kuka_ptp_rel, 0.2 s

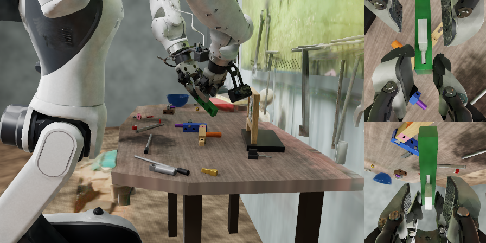R joints 29 -55 -46 -91 129 45 15, 402 -85 175, -13 55 -82, -85 -50 -19, 38. L joints -49 -98 53 -111 -49 16 -4, 378 -46 177, 38 -32 -87, -85 -50 -18, 19. Camera 214 -1083 336, 10 97 -24, 99 -11 0

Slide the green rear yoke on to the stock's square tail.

R: PTP_REL {A1 -0.48, A2 -0.99, A3 -0.65, A4 0.22, A5 0.41, A6 -1.31, A7 0.03}
R: GRIP(39.3)
L: GRIP(0.0)
